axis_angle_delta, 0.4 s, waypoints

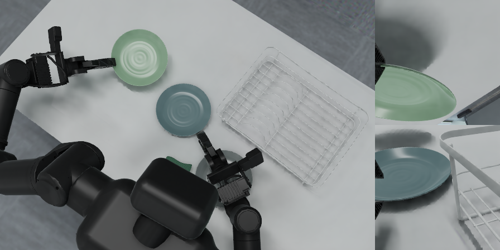R 323 69 58, 43 69 -58, -26 -52 -81, 26. L 364 455 99, 71 -44 -55, 23 -59 77, 3. Camera 26 -74 1433, 22 15 -96, 56 -83 0

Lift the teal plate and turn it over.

right position: 0.0 0.0 0.0; gripper: 2.6
left position: 4.5 -12.2 7.9; rotation: 0.63 -0.50 -0.59 28.2; gripper: 0.0
